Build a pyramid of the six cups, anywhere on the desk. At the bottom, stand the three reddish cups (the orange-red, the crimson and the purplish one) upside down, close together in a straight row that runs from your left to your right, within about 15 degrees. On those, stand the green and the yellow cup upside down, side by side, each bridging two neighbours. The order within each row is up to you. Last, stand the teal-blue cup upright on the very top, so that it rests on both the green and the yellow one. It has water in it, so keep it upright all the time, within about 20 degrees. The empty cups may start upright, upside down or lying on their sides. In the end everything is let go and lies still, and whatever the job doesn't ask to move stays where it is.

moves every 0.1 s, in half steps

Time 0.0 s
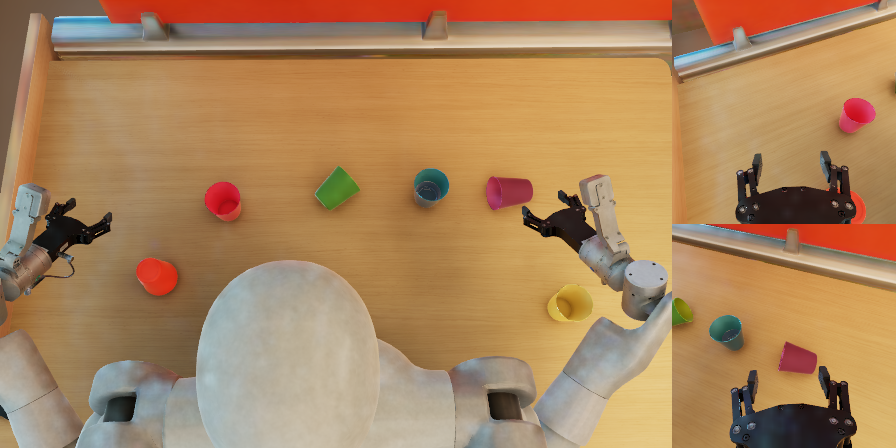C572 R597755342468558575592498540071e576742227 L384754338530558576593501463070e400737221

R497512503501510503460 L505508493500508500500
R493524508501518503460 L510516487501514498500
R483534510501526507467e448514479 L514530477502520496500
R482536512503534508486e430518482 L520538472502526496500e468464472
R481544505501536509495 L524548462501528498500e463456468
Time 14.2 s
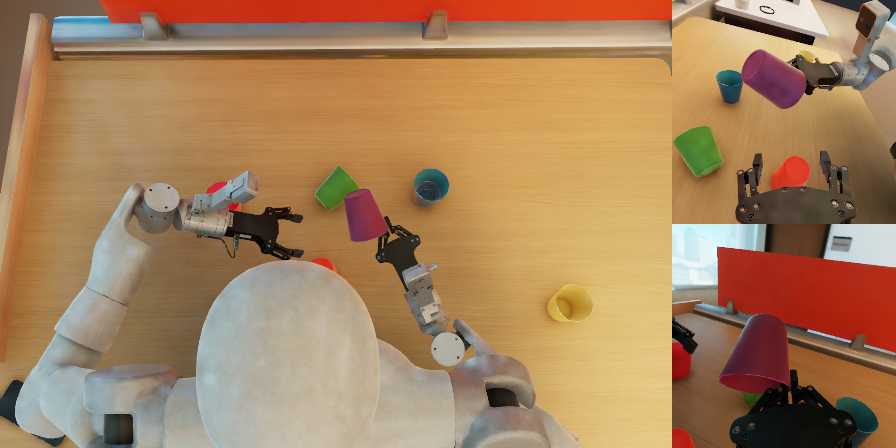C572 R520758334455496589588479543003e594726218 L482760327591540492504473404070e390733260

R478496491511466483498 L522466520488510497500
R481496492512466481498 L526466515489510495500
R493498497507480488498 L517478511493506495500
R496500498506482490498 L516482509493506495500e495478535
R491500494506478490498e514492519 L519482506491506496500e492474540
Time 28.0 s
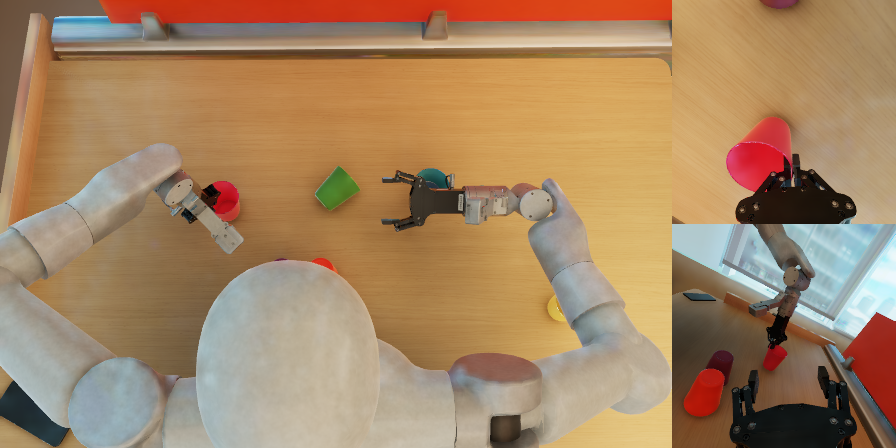C572 R520746339400501500499450587070e605718267 L433789349511599510430515430002e380689289

L536448497509506482499
L552452493511508479499
L563460493510510476499
L559468492509510478499e489512480
L558470489508508480499e490516481
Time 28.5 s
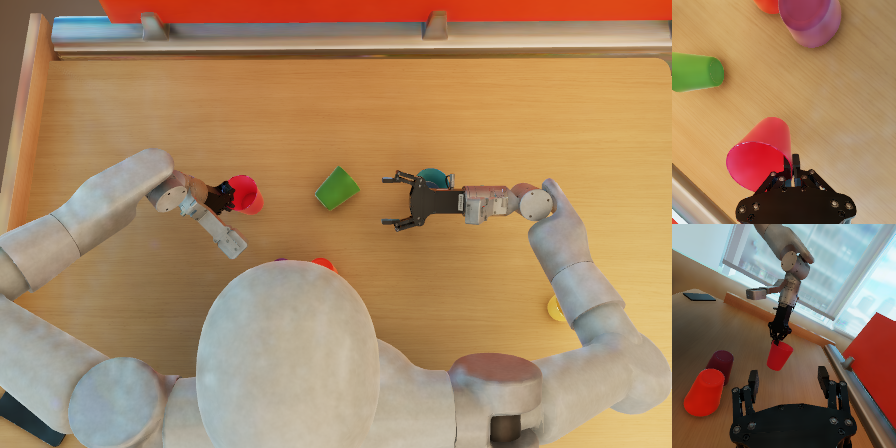C572 R520746339400501500499450587070e605718267 L446779348530594517430534438002e376688284

L566472486508508480499
L570470487508510480499
L543482490505506487499
L543482490505506487499
L558474489508506481499
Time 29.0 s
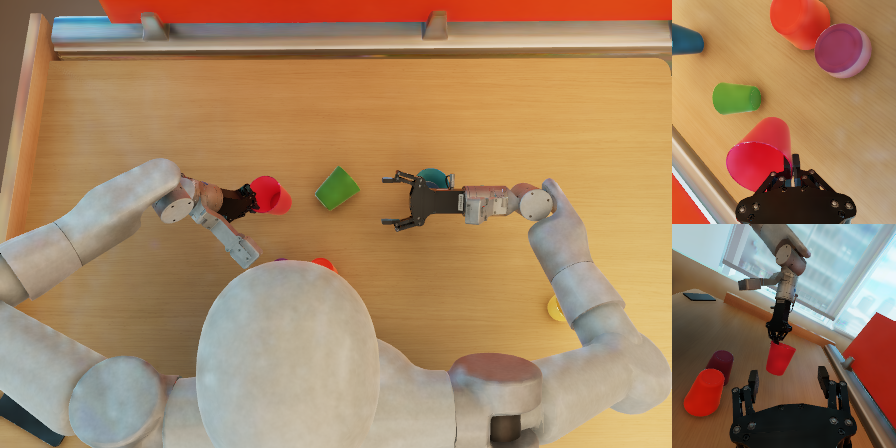C572 R520746339400501500499450587070e605718267 L458774346543588520432547444002e375690283

L570470487509508478499
L544482492503506486499
L545482490504508484499
L560472490509510478499e500522494
L557476487508510480499e502524494
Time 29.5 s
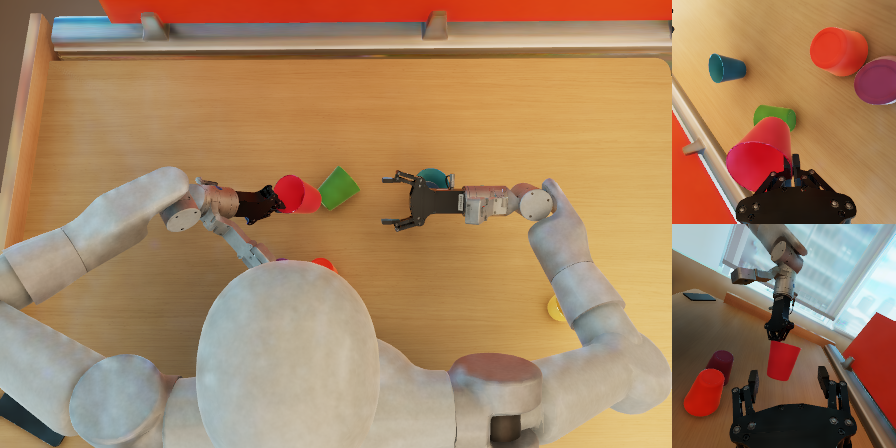C572 R520746339400501500499450587070e605718267 L474767344560576523438563453002e375693282

L559476487510510476499
L566472486513512469499
L561476484512514466499
L551480486511514468499
L540484492513514469499
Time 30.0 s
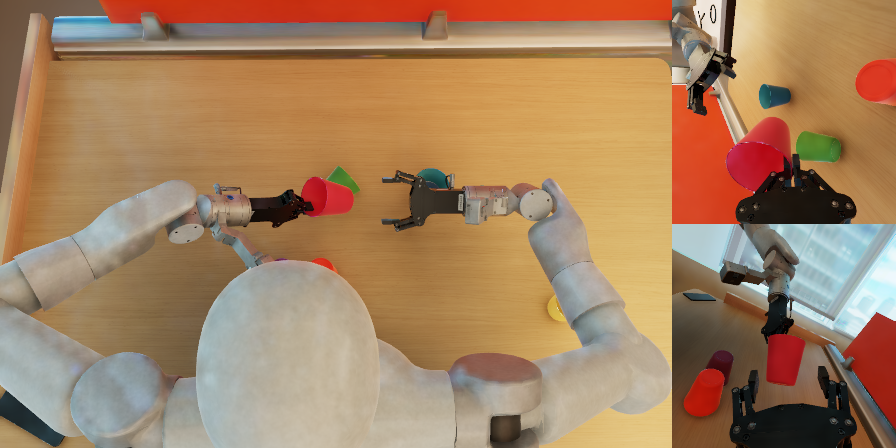C572 R520746339400501500499450587070e605718267 L488760341582553522454583469002e376698281

L537486494513514469499
L530490495512512470499
L526490493513512469499e515540500
L514496497506508481499e510530497
L512500498504508480499
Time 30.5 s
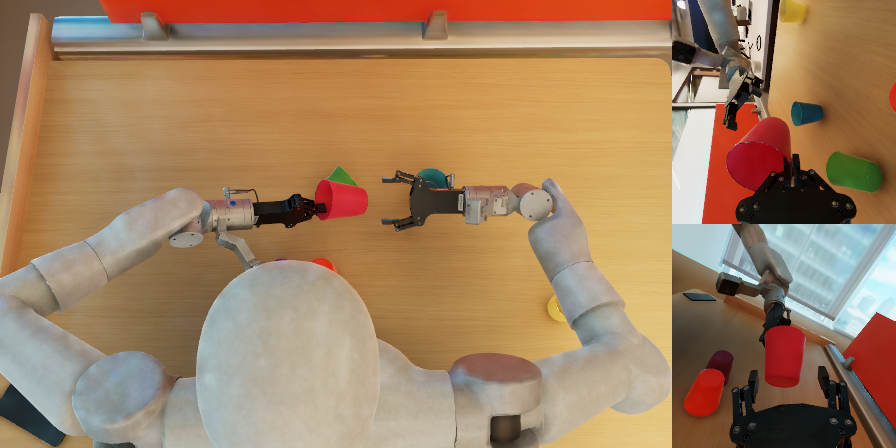C572 R520746339400501500499450587070e605718267 L494757339594529517474595482002e379705282

L515490500511510474499
L512500498507506483499
L512498498506506481499
L512492498510510476499
L509500499508508481499
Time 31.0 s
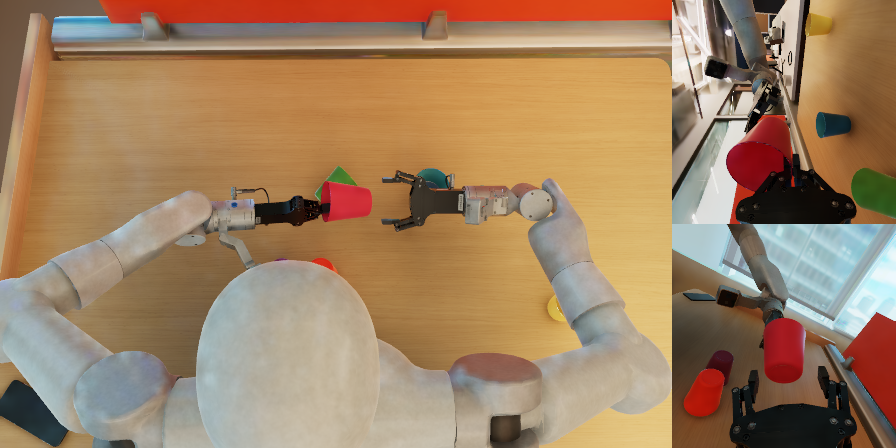C572 R520746339400501500499450587070e605718267 L497756339599509510492599492002e384712284

L508496501507508477499
L512494498510512470499
L512498498511510474499
L510500502509508478499
L506500502503506486499
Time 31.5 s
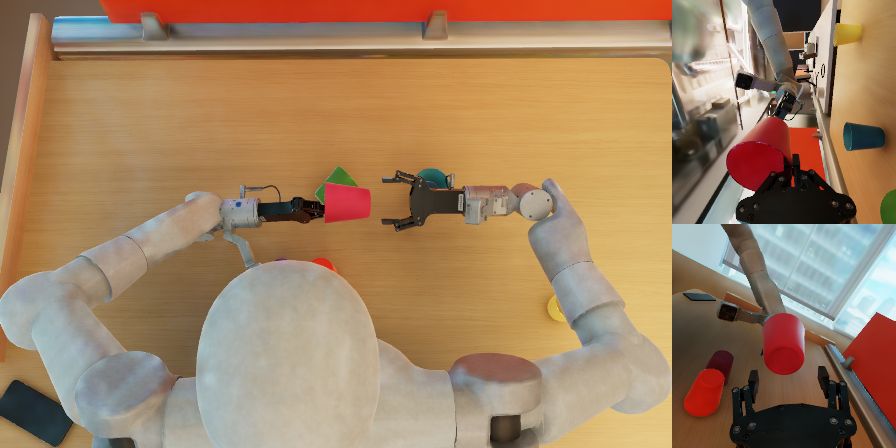C572 R520746339400501500499450587070e605718267 L499754339599487501513599501002e393719288

L504502502
Le500508494
Le500508494
hold
hold
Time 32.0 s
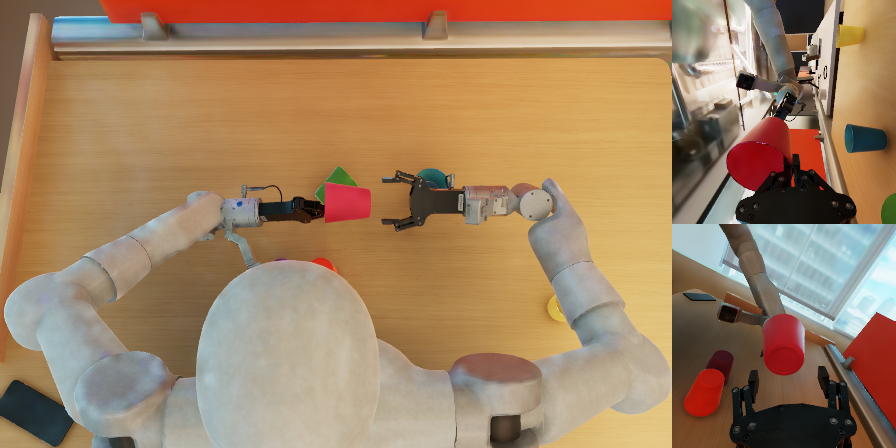C572 R520746339400501500499450587070e605718267 L499755339599486501514599500002e394720288

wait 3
R491500496
R481500492
R473502491500502500500
R469504492
R466502493
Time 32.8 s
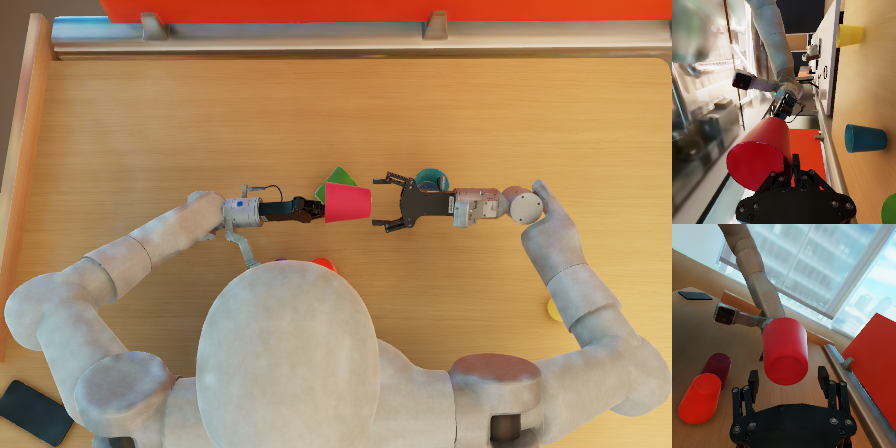C572 R515746338400501501500450586070e605719267 L499755339599486501514599500002e394720288

R465500496499502502500
R467500497
R470502494
R478502495
R484502496
